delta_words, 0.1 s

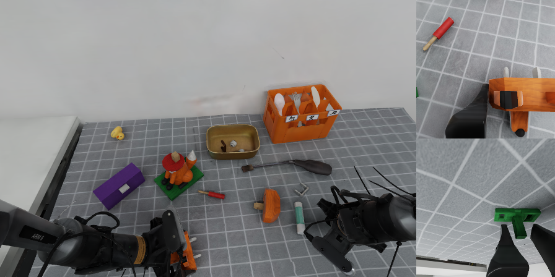R 315 581 216, 37 88 30, -66 2 75, 31. L -75 580 159, 58 80 18, 29 1 -96, 82. Camera 616, -3 75 66, 100 3 0

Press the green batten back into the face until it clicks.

R left 2 down 3 tipleft 1 close 1 L close 41
